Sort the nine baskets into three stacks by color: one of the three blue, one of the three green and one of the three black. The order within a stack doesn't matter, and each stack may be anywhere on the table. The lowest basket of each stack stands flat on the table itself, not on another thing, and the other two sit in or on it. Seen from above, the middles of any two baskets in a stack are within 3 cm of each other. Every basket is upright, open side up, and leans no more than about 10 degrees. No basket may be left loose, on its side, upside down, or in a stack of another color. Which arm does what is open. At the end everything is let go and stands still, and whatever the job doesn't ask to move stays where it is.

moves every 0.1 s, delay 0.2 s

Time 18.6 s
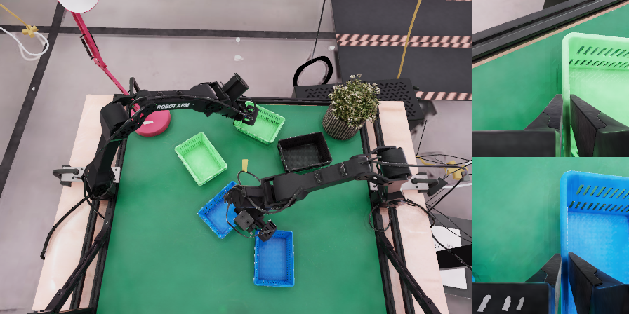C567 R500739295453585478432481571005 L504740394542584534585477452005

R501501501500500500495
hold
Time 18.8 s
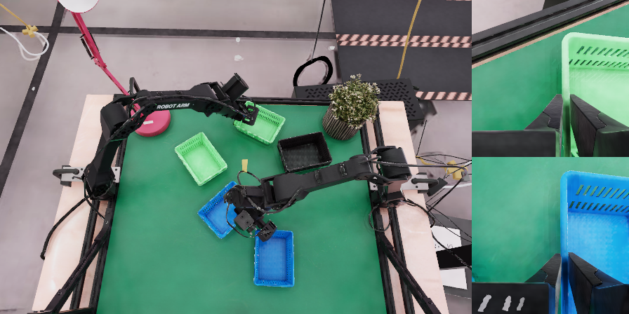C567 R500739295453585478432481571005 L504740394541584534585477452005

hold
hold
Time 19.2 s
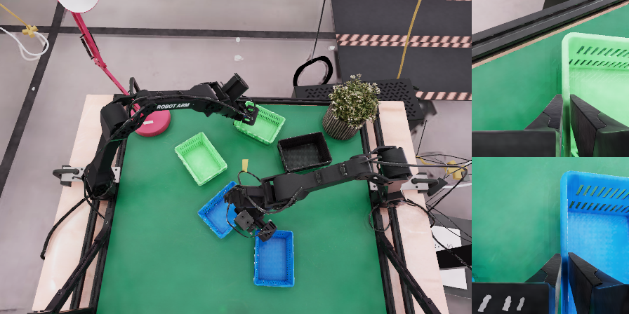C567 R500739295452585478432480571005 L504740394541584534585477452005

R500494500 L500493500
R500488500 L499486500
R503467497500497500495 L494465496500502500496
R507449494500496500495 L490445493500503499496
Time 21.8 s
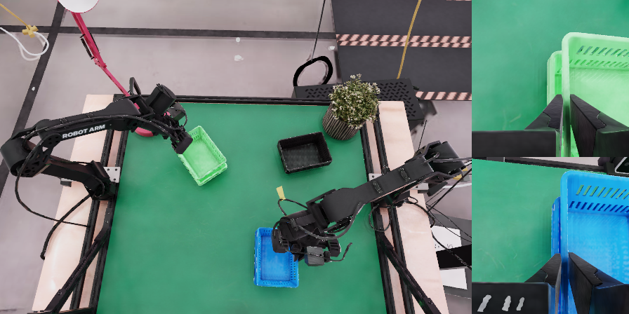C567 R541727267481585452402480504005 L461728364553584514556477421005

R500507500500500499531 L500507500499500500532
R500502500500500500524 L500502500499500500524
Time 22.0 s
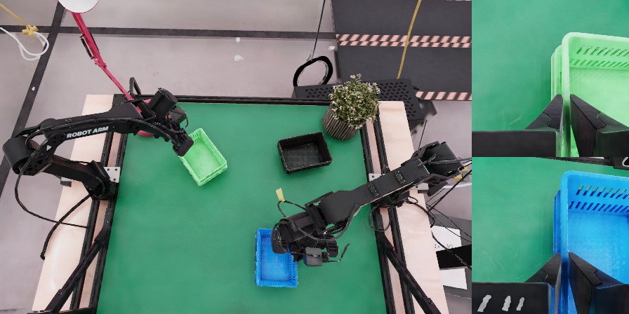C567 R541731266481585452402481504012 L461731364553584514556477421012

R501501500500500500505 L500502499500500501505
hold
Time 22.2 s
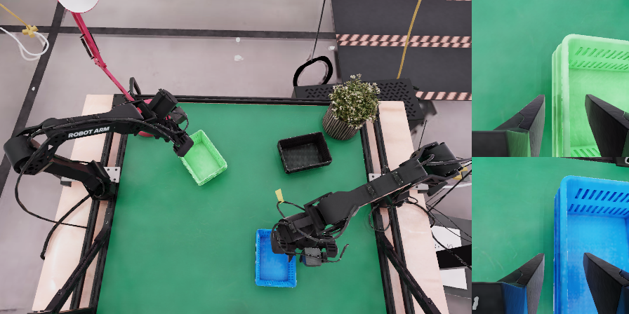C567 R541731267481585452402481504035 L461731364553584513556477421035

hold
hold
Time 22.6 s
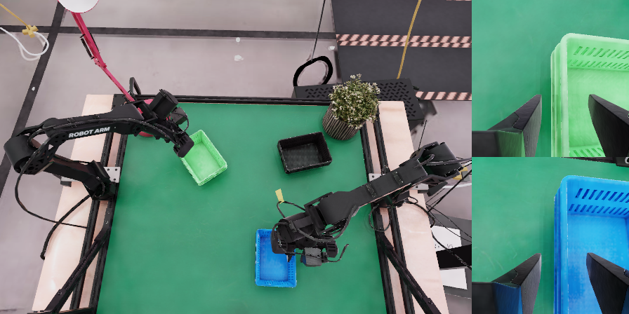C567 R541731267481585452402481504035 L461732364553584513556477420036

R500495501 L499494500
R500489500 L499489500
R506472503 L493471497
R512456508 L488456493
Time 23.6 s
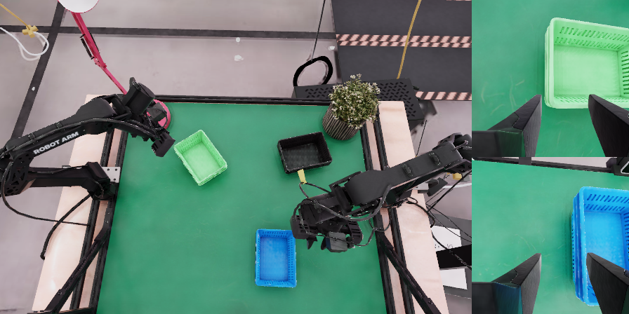C567 R553714274481585451402481505035 L449715357552584514557478421036

hold
hold
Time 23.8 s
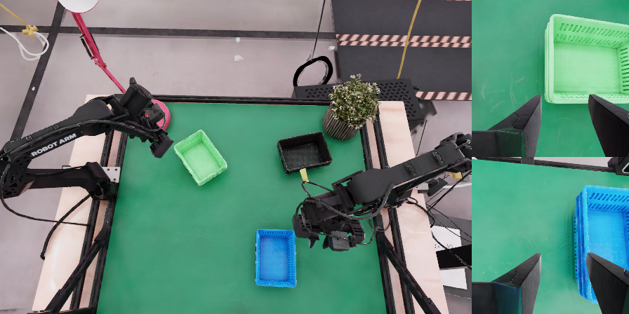C567 R554714274481585451402481505035 L448715356552584513556478421036

hold
hold
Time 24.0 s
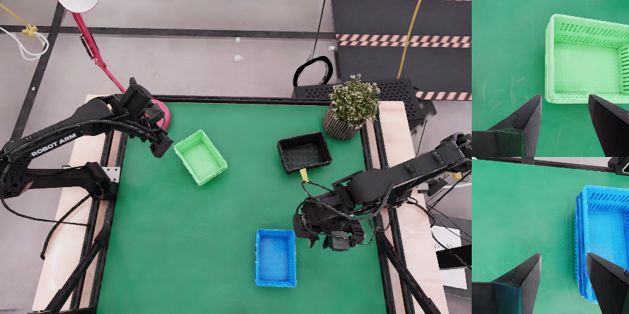C567 R554714274481585451402481505035 L448715356552584513557478421036

hold
hold
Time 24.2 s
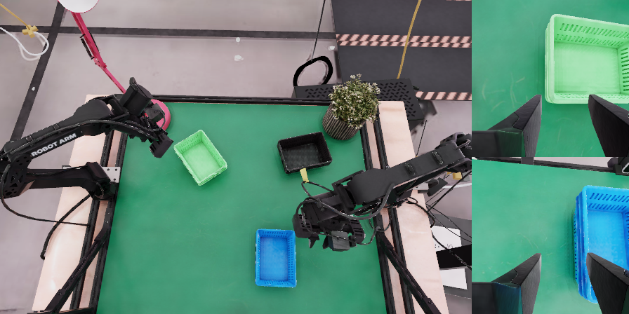C567 R554714274481585451402481505035 L448715356552584513556477421036

hold
hold
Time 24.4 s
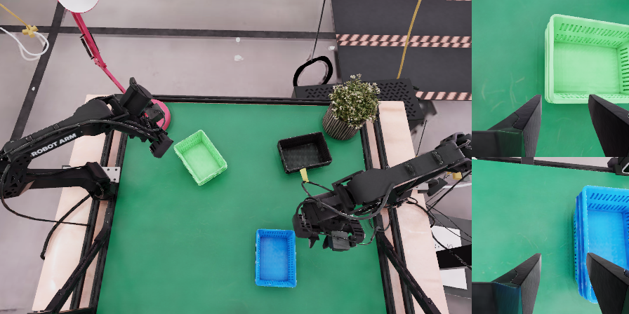C567 R554714274481585451402481505035 L448715356553584513556477421036

hold
hold
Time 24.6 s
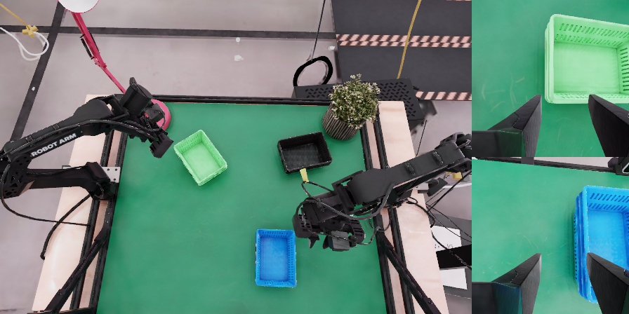C567 R554714274481585451402481505035 L448715356553584513556477421036

hold
hold
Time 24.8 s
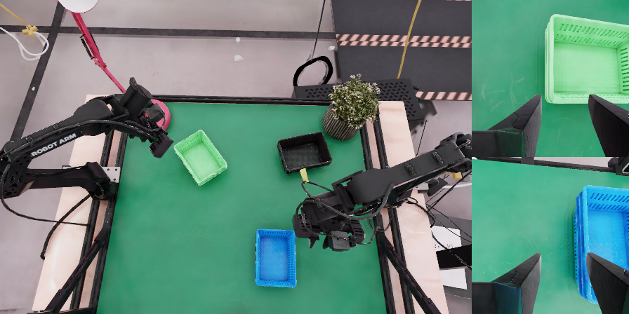C567 R554714274481585451402481505035 L448715356553584513556477421036

hold
hold
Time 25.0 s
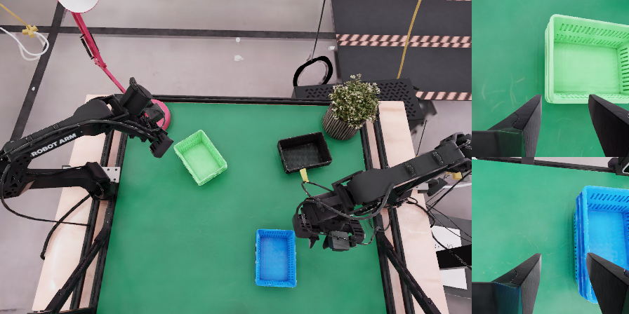C567 R554714274481585451402481505035 L448715356553584513556477421036

done
